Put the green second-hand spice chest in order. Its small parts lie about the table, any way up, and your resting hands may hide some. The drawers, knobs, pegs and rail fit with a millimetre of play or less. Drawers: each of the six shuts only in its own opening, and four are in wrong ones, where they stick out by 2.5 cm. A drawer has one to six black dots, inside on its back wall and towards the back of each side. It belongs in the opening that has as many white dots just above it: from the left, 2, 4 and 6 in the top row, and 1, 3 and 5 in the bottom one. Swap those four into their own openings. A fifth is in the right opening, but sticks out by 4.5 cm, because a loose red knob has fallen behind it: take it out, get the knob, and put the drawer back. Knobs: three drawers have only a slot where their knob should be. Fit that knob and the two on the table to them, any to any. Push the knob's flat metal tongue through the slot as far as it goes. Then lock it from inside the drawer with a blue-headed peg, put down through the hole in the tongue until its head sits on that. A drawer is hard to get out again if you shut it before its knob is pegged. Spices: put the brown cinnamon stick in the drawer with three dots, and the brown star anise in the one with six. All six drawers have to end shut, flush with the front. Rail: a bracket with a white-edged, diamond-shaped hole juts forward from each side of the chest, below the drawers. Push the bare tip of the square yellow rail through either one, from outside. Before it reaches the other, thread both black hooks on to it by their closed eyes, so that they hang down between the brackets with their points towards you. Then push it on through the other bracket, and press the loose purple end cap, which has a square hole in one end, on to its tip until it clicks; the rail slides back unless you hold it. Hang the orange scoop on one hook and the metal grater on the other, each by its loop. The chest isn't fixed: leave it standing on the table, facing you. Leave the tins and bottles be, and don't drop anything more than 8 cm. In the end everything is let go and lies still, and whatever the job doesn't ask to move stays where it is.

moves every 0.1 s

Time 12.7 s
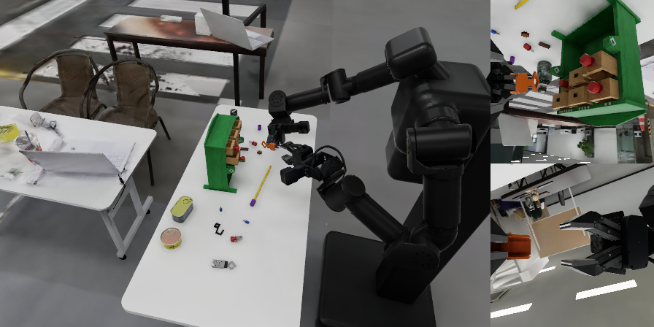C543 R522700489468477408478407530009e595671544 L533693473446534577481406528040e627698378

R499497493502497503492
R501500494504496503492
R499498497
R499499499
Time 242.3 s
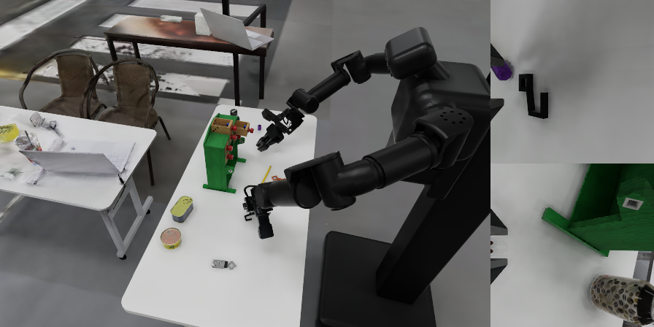C543 R514747543431571486481500598023e621664575 L505750454485582555403500474032e552640381

R493438498501498503490
R493438496501498504490
R492440492500497503490
R491441490500497503490
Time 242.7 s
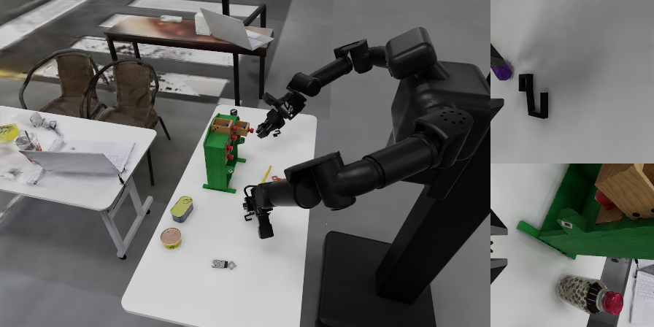C543 R513729541431571485478500598023e623655581 L505750454485582555403500474032e552640381

R488440487501497504490e498487504
R488441484501497503490e495490502
R486444478500497503490
R484446473500497503490
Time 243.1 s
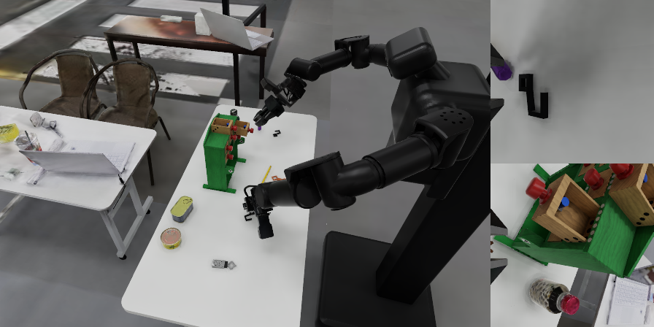C543 R509706535430569483475498597023e620650581 L505750454485582555403500474032e552640381

R479451468500497503490
R475454465500497504490
R476472473500498503490
R480487483
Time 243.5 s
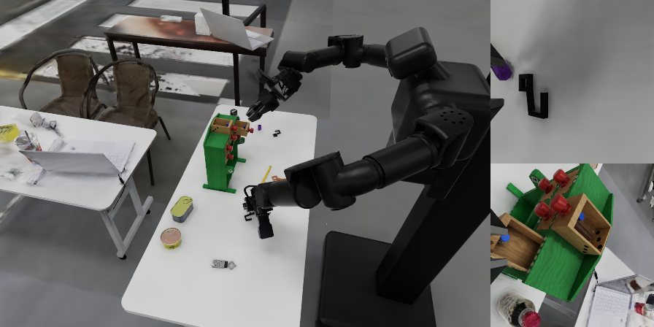C543 R502693524429567481472497596023e611648578 L505750454485582555403500474032e552640381

R486498491500499501490
R489498492
R491498494
R491497494
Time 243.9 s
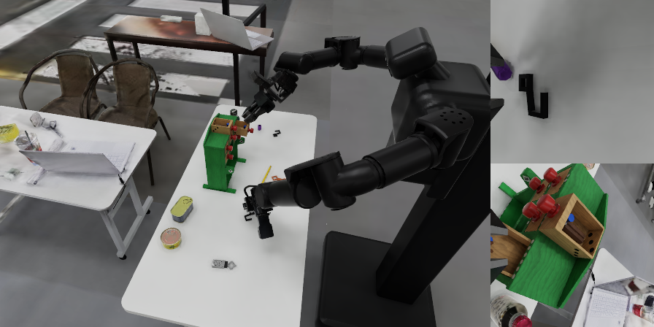C543 R497693521428567480471497596023e607649575 L505750454485582555403500474032e552640381

R492498494500499501490
R492498494
R493498494
R494497495
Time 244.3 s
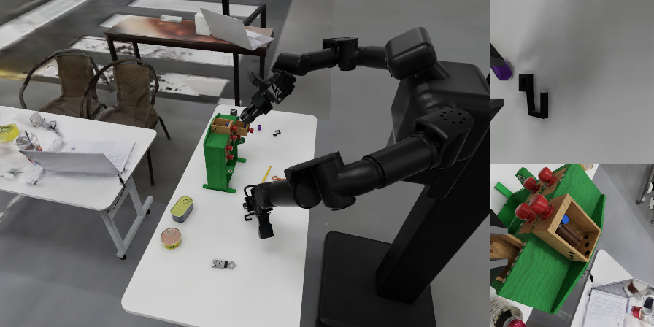C543 R495694520428567480471497596023e605649573 L505750454485582555403500474032e552640381

R497496497
R498497498
R499497499
R499497499
R499497498
R499497499
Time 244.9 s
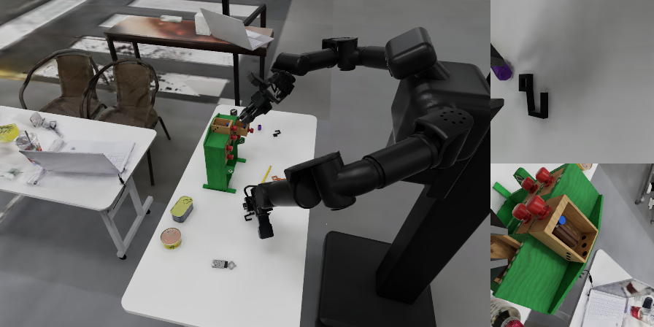C543 R495693520428567480471497596023e605649573 L505750454485582555403500474032e552640381

R499498499
hold
hold
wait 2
R497503501
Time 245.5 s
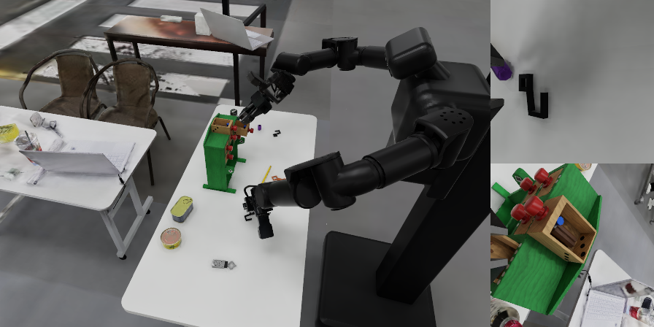C543 R494693519428566480470497595023e604649573 L505750454485582555403500474032e552640381

R494506501
R495506502
R496505501
R495505502
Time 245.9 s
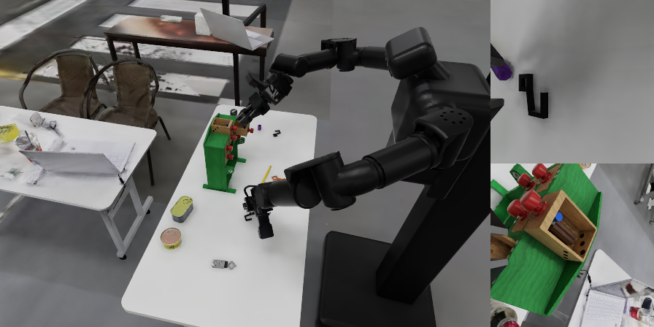C543 R492695520428566480470497595023e603649571 L505750454485582555403500474032e552640381

R494506502
R496504501
R497504501
R496504501
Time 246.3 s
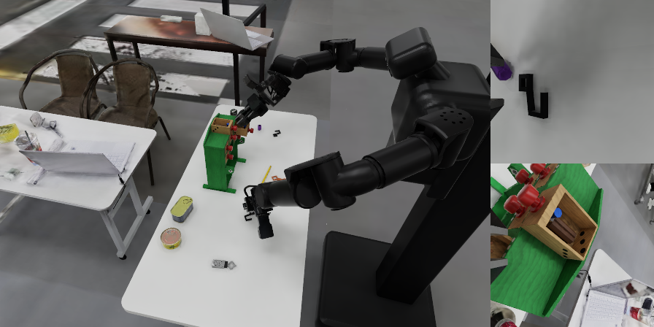C543 R490696520428566480470497595023e602650571 L505750454485582555403500474032e552640381

R497503502500500500514
R499501501500499500506
hold
R500501502
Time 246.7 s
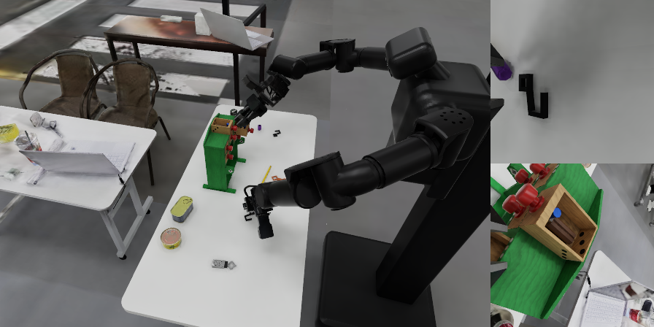C543 R490697520428566479469497595029e602649570 L505750454485582555403500474032e552640381

R500501502
R500501502
R500501502
R500501502
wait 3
R505496500
R511491499
R514487495
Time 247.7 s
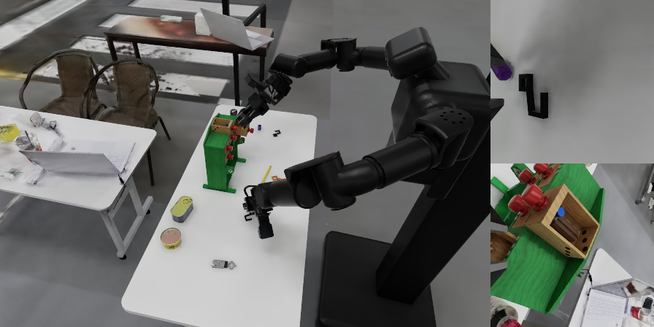C543 R492695520428567480470497595029e604649572 L505750454485582555403500474032e552640381

R513486493
R516492493499505505500
R520496493499509511500
R526508490498510511500
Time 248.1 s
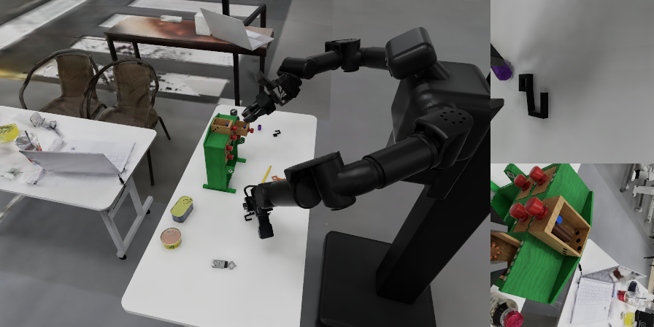C543 R498691520420558487480494598029e610653575 L505750454485582555403500474032e552640381

R526514491498510511500
R525516490498510511500
R525518490497510510500
R524520490497510510500
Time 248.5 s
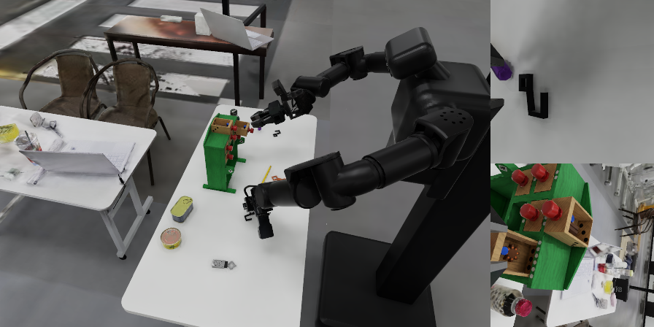C543 R506695519409542501498493600029e619662575 L505750454485582555403500474032e552640381

R522520491498509510500
R515516491498505505500
R512515491497504504500e510520490
R508509495498506507500
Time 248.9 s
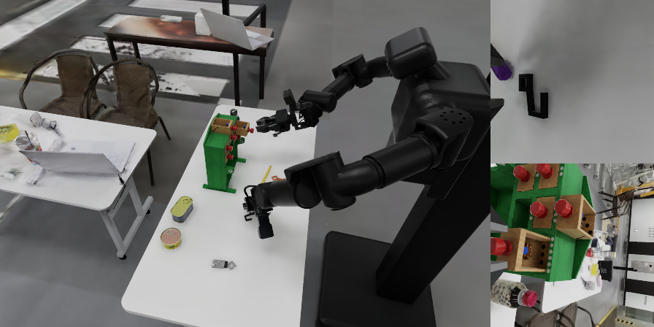C543 R510699518406533509507495600029e624669573 L505750454485582555403500474032e552640381

R511515494498506505500
R508511494498504503500
R502508496498503503500
R497505498499504505500
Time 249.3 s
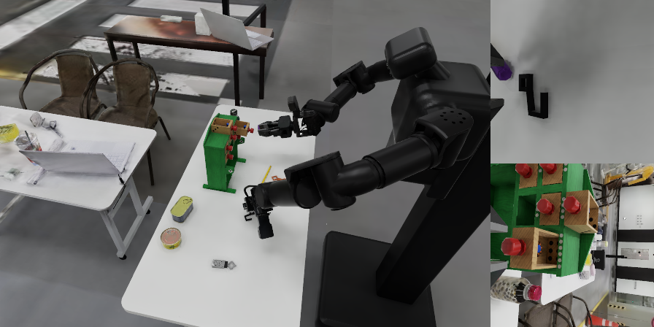C543 R512703517405525516516497599029e626675569 L505750454485582555403500474032e552640381

R496506499499504505500
R496507497498504504500
R495506498498504504500
R497504497499503502500
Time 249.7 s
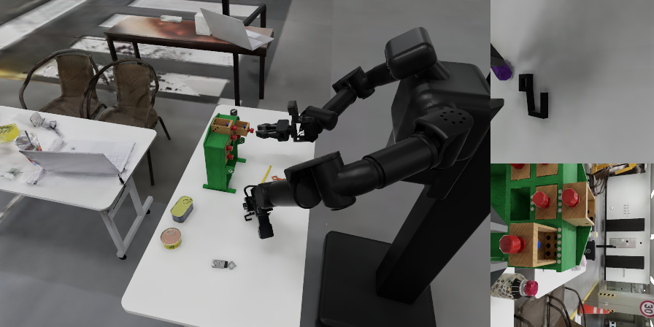C543 R511705518404520521522499598029e625679565 L505750454485582555403500474032e552640381

R499502497
R500499497
R500499498
R500499498
R500499498
R500499498
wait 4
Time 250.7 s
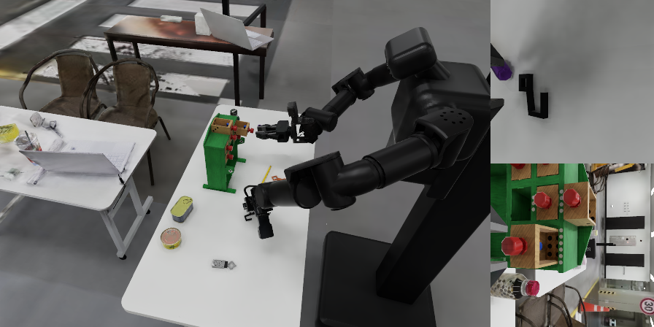C543 R510706517404520522522499597028e624679564 L505750454485582555403500474032e552640381

R493500501
R487500502499499501500
R485499503
R487498504
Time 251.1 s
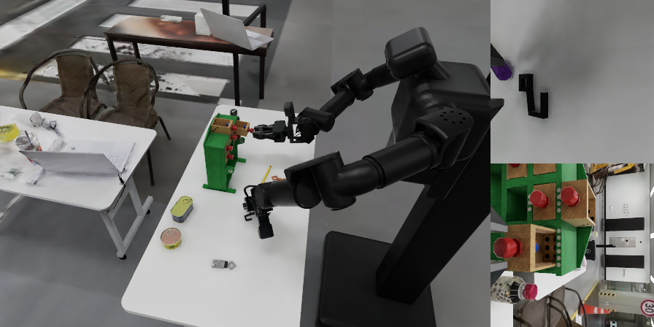C543 R507706518404519521521500598028e623680563 L505750454485582555403500474032e552640381

R489498503
R491498503
R495499502
R495499501
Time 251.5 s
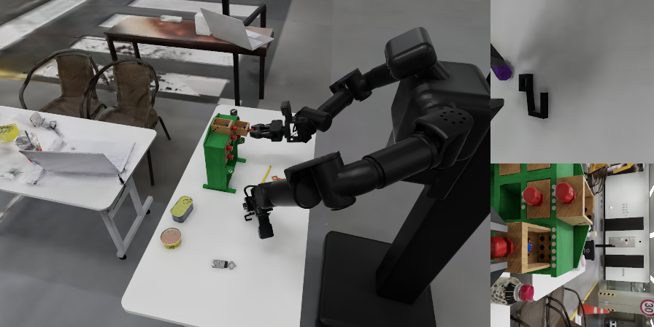C543 R504706518404519521521501598028e621680562 L505750454485582555403500474032e552640381

R494500501
R496499502501500500472
R498499502501500500472
R499499501500500500481
